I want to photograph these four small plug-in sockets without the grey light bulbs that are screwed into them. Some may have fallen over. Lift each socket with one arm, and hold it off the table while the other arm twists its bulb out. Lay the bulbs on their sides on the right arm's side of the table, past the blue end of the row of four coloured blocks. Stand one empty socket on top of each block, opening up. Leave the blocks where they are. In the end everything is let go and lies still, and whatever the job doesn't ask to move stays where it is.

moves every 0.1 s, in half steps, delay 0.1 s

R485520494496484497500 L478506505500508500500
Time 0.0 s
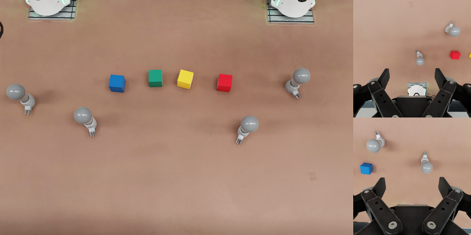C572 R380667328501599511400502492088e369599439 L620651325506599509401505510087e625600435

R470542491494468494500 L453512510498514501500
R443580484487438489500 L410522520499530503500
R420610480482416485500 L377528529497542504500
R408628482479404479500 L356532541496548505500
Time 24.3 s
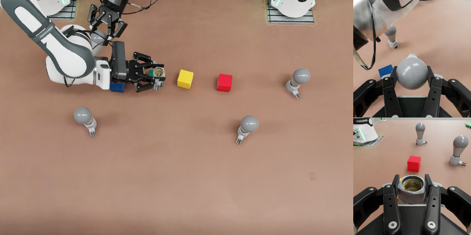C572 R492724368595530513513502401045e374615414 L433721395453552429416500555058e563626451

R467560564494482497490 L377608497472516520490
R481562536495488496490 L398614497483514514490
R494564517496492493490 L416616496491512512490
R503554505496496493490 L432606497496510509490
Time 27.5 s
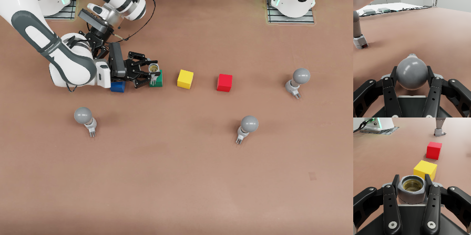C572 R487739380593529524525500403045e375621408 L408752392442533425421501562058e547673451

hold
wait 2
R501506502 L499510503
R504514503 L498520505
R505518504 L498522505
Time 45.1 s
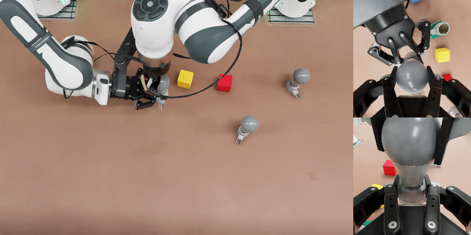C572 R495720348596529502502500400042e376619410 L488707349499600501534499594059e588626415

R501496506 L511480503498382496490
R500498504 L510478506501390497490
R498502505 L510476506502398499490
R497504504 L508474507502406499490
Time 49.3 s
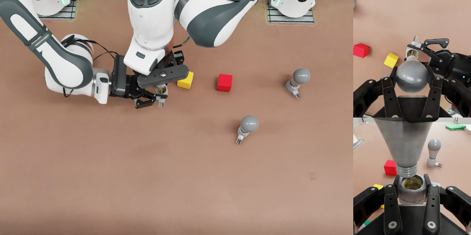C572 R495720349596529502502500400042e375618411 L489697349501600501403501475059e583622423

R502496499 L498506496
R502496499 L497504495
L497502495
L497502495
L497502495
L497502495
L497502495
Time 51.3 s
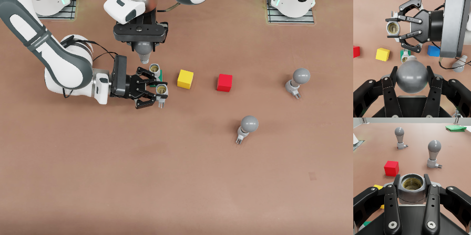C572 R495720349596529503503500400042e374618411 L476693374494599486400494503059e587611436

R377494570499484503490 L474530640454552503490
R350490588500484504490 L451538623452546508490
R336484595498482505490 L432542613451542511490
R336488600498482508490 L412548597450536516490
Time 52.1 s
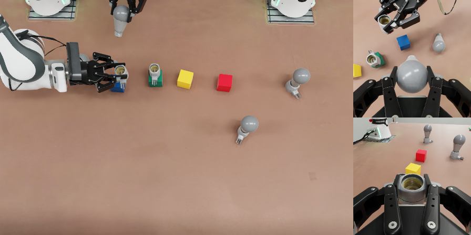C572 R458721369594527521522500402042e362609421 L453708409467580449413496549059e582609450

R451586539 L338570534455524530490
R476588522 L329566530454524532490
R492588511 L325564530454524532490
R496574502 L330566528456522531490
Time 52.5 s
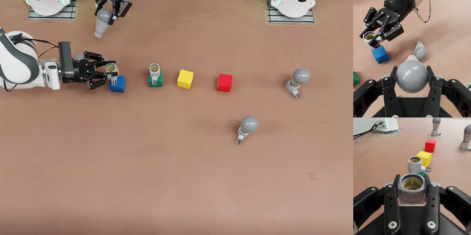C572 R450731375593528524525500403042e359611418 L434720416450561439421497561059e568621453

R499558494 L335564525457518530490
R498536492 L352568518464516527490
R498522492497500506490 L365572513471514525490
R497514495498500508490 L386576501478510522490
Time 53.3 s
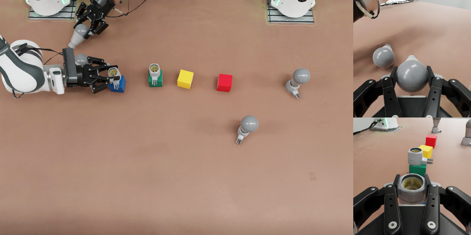C572 R450738375594526524525500403042e357617412 L405749421435538435429500571059e547661458

R495512498498500508490 L453514498490504508490
R495512498498500508490e503494505 L462496501490504508490
R495512498498500508490e503494505 L470486503492504507490
R496508500498500505490 L477486504493504504490
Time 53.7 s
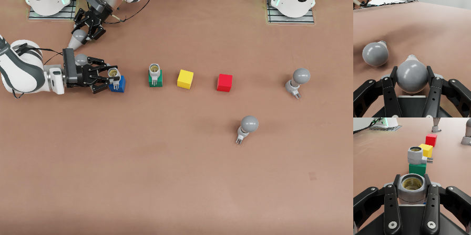C572 R450739375593527524525500403042e357617412 L402755420434536434429499571059e546672458

R498504501 L480484504493504504490
L481484506495504503490
L482484505495504503490
L482486505495504503490
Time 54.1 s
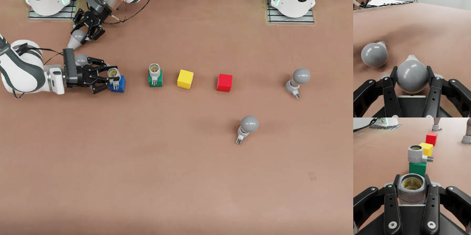C572 R450739375593528524525500403042e357617412 L401754420434535434429499571059e546673458

L482486505495502503490
L482486505495502503490
L482486505495502503490
L485486506495502503490
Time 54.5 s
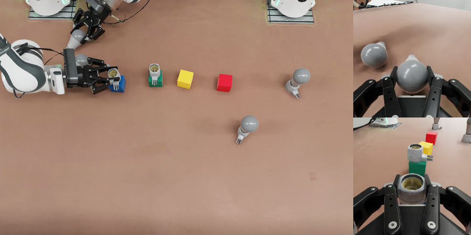C572 R450740374593528524525500403042e357617412 L401754420434535434429499571059e546673458

L485488506495502503490
L487490505495502503490
L489490504
L489490501
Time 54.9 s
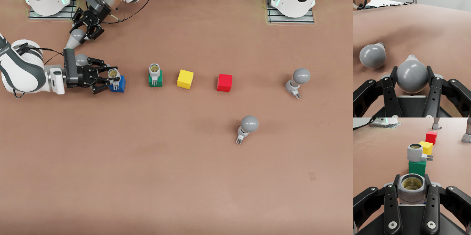C572 R450740374593529524525500403042e357617412 L400754420433535434430499571059e546674458

L489490501
L489490501
L489490501
L492490502
L492490502
L492490502
L492490502
L492490502
L492490502
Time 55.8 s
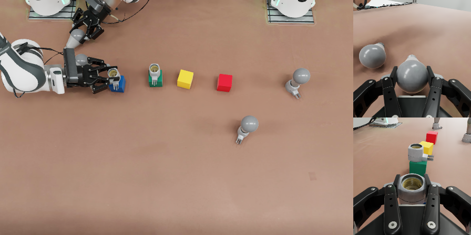C572 R450740375593529524525500403042e357617412 L400754420433535434430499571059e546674459

L492490502
L494492501
L496496500
hold
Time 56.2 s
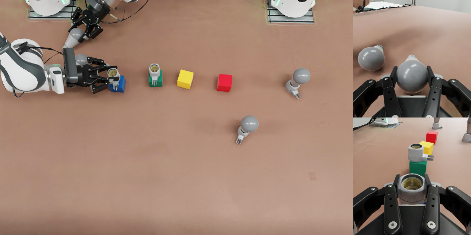C572 R450739375593529524525500403042e357617412 L399753421432533434430500572059e546675459

hold
hold
hold
hold
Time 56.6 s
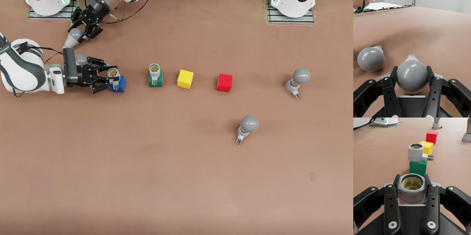C572 R450739375593529524525500403042e357617412 L399753421432533434430500572059e546676459

hold
R502506499 L500510500
R504514498 L499518503
R504516498 L499522503
R506518499 L499522503
R506516499500500500531 L498514501500500500518
R506516499501500497531 L498510501500500500518
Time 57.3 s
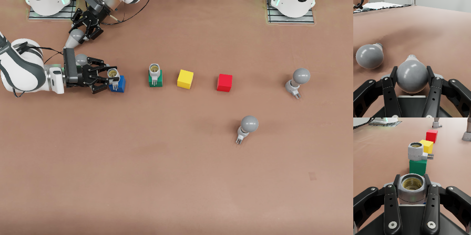C572 R449740375593530523524500403042e357617412 L399755421432532434430500571059e546678459

R508514498501500497531e491518484 L501510502502500499518
R508512498501500497525 L501508502502500499513
R508512498501500497513 L501504502
R506510499
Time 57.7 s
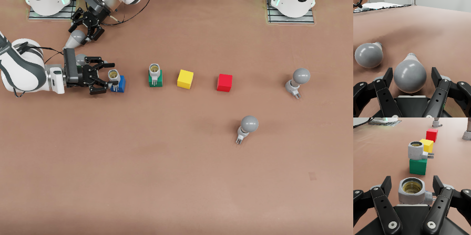C572 R449741375592530523524500403072e357617412 L399756421432532434430500571076e546679459

R505510497
R505510497
R505510497
R505510497
R505510497
R505510497
R503506494
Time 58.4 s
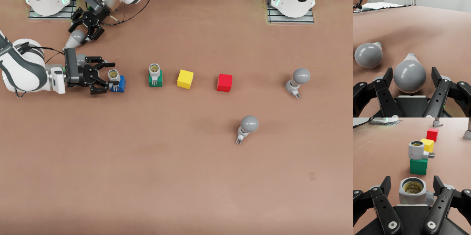C572 R450741376592530524525501403073e357617412 L398756421432532434430500571076e546679459

R494486489 L505476504
R488466486 L508452507
R484440479497498499500 L527406512503500496500
R482416476496496502500 L548366517506500494500
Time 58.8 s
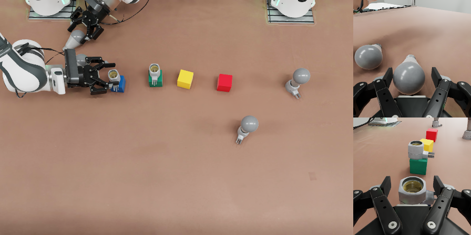C572 R450741375593529523524501403073e356617412 L398753421432532434430500572076e546676459

R492398465496492505500 L595360511516498484500
R502390458496490509500 L642368504527494474500
R530402447494488515500 L687398491537492464500
R553418439494486517500 L715424480540492457500
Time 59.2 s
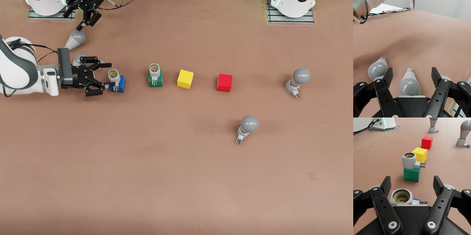C572 R449731370593529523524500403073e357613416 L400736424432535435430498572076e548658459

R576438431495490521500 L731440475542492456500
R589456426498496526500 L736450477542490456500
R589466426504508532500 L735454480542492456500
R581470428509518536500 L731454480540494457500
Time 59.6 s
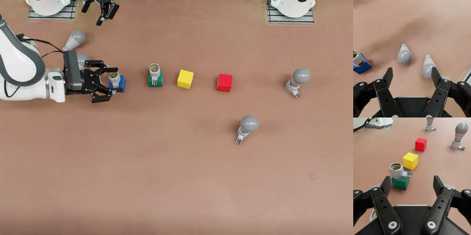C572 R459720358588540525527503404073e363610420 L426723419445562444428498569076e564627451

R565472436512530539500 L724454472539498458500
R551470444513536541500 L720454461535500460500
R537468455515542540500 L712458445533506461500
R527464462516546541500 L705462433530512463500
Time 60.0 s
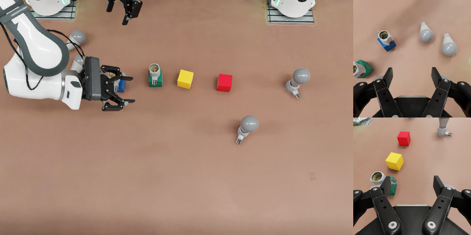C572 R470718348582555515509514401073e369609421 L452716414461582459428500569076e581610447

R519464469516548541500 L688468419526520468500
R510470481509534529500 L645482440517514477500
R506470483508534527500 L639486433514518476500
R499476482513540532500 L629492424515526473500
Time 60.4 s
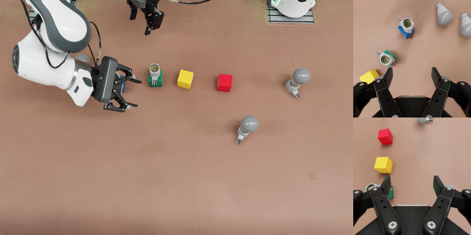C572 R474714343573568503483522404073e375606427 L472710400470592474436501577076e595603446

R497478479516548537500 L628492402515534473500
R503472480517552539500 L628492379513538479500
R510466481516554537500 L623494371510540485500
R512462480516556537500 L623500379509538495500
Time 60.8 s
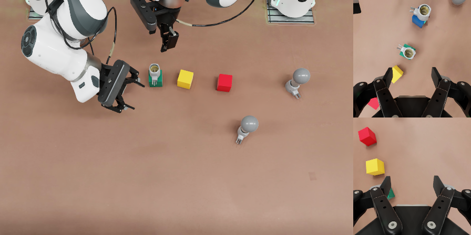C572 R474714340558581494456525414073e379605430 L488710384477596485454503589076e601601444

R511460478516558537500 L622506389509536504500
R511460478518560536500 L628514402508534514500
R510460481519564535500 L637522408504530520500
R514458483521568534500 L647528419502526529500
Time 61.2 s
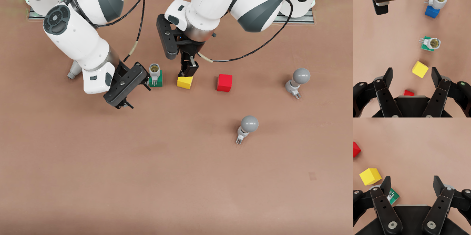C572 R476710338538592487427521434073e384604433 L504709363471595494476499597076e607601439

R521458484521570534500 L651532426499520535500
R518470483515548524500 L616524459498512526500
R525470484514552522500 L618524465497508527500
R515482482509536516500 L580516488499502519500
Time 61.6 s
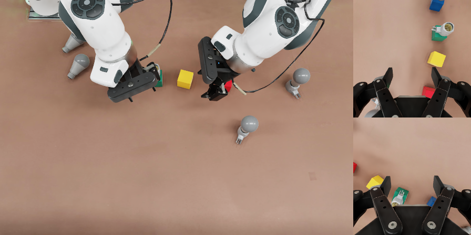C572 R478705339520597488408515464073e389606433 L522713349454589500490495599076e613601436

R520476487511550519500 L599520480499506528500
R531462499513566520500 L622526469501506538500
R544448510516582521500 L648534457502510549500
R561434523514592517507 L665542448502510554500
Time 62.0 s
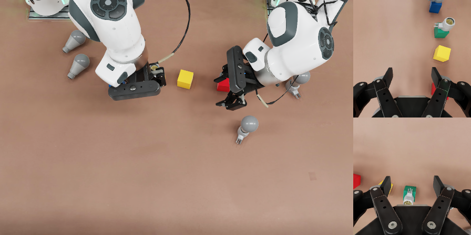C572 R480702340510599493401509493073e394609430 L535715343439579501498497600076e619601433

R570428532512598514507 L662546442505510559500
R575424541508602510510 L651548437504510562500
R576422547506604506500 L639546430506510565500
R569428546505594504505 L621566426506508565500
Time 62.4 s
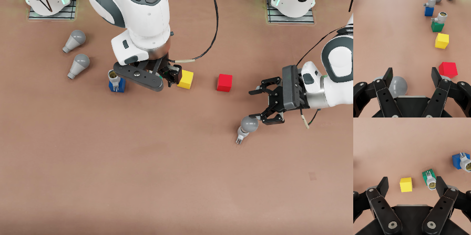C572 R490693347502600497411503545081e401613430 L562720335420560508508498600076e633607423

R563434543505584502500 L608586427505508563500
R549448535505562502500 L564624446506508547500
R539460524504546500500 L526654468505508534500
R524474514504526500500 L491652487505506518500
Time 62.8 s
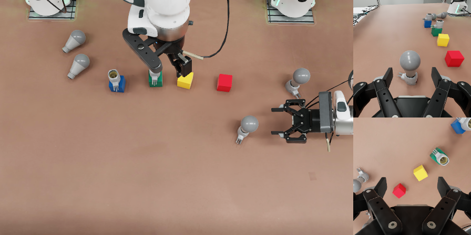C572 R498685353500600498437501577085e406616431 L579732325407535511512502599076e649626407

R516482509503514501500 L470634500507504508500
R511486508503506501500 L473596506505504502500
R509486509 L482566508504504495500
R509486511 L493538508505504493500
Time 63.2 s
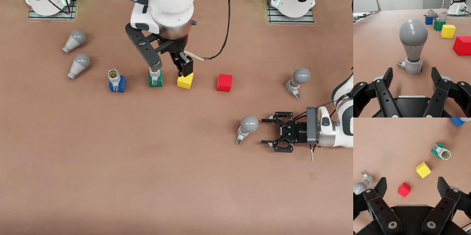C572 R500684353500600499443501582085e407617430 L575751323404526512513502599076e653645397

R509486511 L503520510505504493500
R509484511 L509514511505502493500
R509484511 L508512514505502493500
R509484513 L507514517505502493500
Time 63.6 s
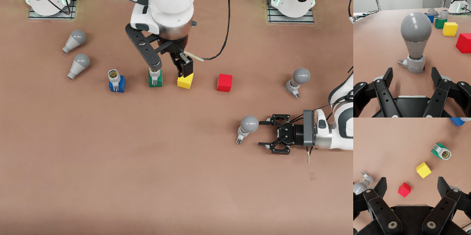C572 R500684353500600499443501582085e407617430 L574753322404526512513503599076e653647395

R509486513 L505514518507502492500
R508486514 L505514518507502492500
R508486514 L505514518507502492500
R508486514 L506514519507502492500
R508486514 L506514519507502492500
R508486514 L505512518506502494500
R508486510 L504510516506502494500
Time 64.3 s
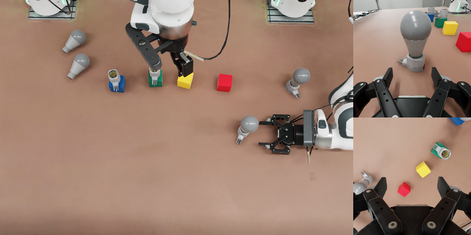C572 R500684353500600499443501582085e408617430 L574754322404527512513503599076e653647395

R507490505 L504508516506502494500
R504496500 L504508516506502494500
L504508516506502494500
L504508516506502494500
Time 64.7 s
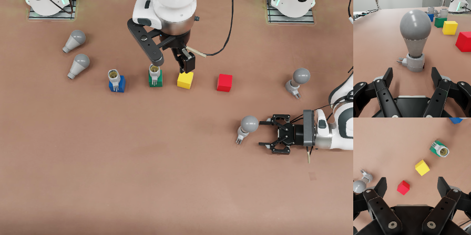C572 R501682355500600499443501582085e409618431 L574754322404527512514503599076e653647395

L504508516506502494500
L503506514506502494500
L500502512505500497500
L500498509
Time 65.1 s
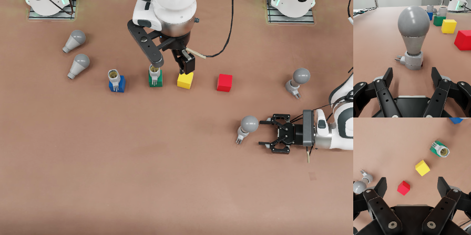C572 R501682354500600500444500583085e409618431 L575755323405528513514501599076e652648395

L499496507
L501496506
L501496506
L501496506
L501496506
L501496506
L499496507
L499496507
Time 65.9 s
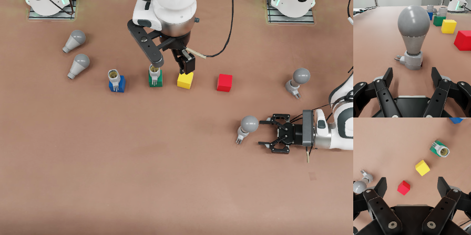C572 R501682354500600500444500583085e409618431 L575756323405528514514500599076e652648395

L501496506
L501496506
L502496504
L502496504
L502494504
L502494504
L476494506499500498496
L449494512
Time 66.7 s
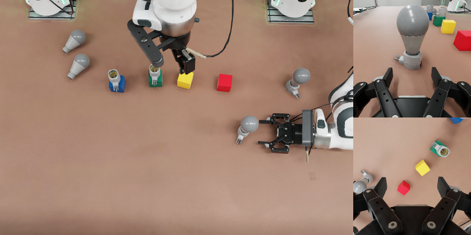C572 R501682354500600500444500583085e409618431 L575756324405528514514500599076e652647395

L433494514499500498493
L424492512
L433488507500496500494
L446486502501494502500
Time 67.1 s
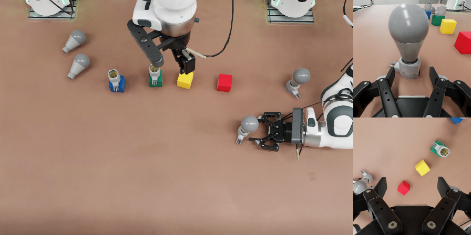C572 R501682354500600500444500583085e409618431 L568757327406530516517500599069e649647395

L464484497502494504500
L477484495500492504500
L486486492500492504492
L488486491499492503492
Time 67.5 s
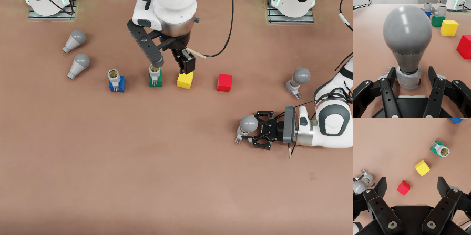C572 R501682354500600500444500583085e409618431 L561757328406530517518499598066e647646394

L491486491499492503493
L491488491499492503500
L492488493500492504500
L491488491500492504500
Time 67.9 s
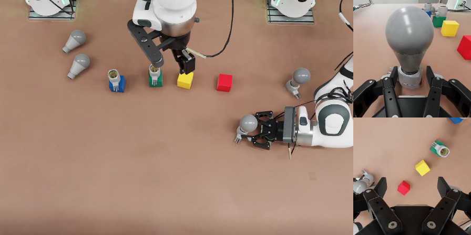C572 R501682354500600500444500583085e409618431 L561756328406531517518499598058e647646394

L491488491500492504500
L491488491500494504500
L491488491500494504500
L491488491500494504500
L491488491500494504460
L491488491500494504460
L492490493499494503460
L494492497499496503460
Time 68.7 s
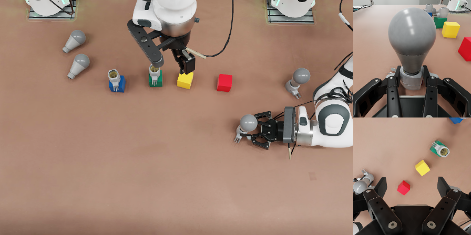C572 R501682354500600500444500583085e409618431 L560756327406530516516499599046e647646394

L496494497498496501460
L499494498498498501460
L501494497
L501492497
